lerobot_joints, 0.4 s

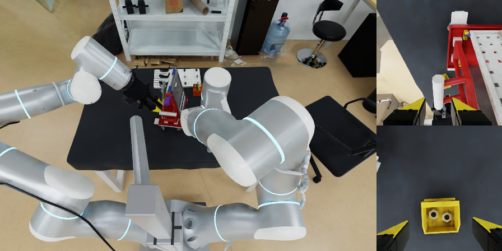R joints 90 -64 -57 131 26 50 -5, 440 -152 75, 2 1 -100, 34 -94 0, 72. L joints 46 -26 -59 124 35 38 -121, 452 81 240, -7 -63 -77, 99 -12 1, 28. Camera -115 -42 965, 55 -1 -84, 1 -100 2
{"right_j1.pos": 90.3, "right_j2.pos": -63.6, "right_j3.pos": -56.7, "right_j4.pos": 131.2, "right_j5.pos": 26.0, "right_j6.pos": 50.3, "right_j7.pos": -5.2, "right_grip.pos": 84, "left_j1.pos": 45.8, "left_j2.pos": -25.8, "left_j3.pos": -59.1, "left_j4.pos": 124.4, "left_j5.pos": 34.8, "left_j6.pos": 37.9, "left_j7.pos": -120.9, "left_grip.pos": 33}

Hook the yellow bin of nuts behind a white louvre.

{"right_j1.pos": 85.7, "right_j2.pos": -66.7, "right_j3.pos": -52.5, "right_j4.pos": 131.4, "right_j5.pos": 28.4, "right_j6.pos": 54.8, "right_j7.pos": -6.4, "right_grip.pos": 84, "left_j1.pos": 45.8, "left_j2.pos": -25.8, "left_j3.pos": -59.1, "left_j4.pos": 124.4, "left_j5.pos": 34.8, "left_j6.pos": 37.9, "left_j7.pos": -120.9, "left_grip.pos": 33}
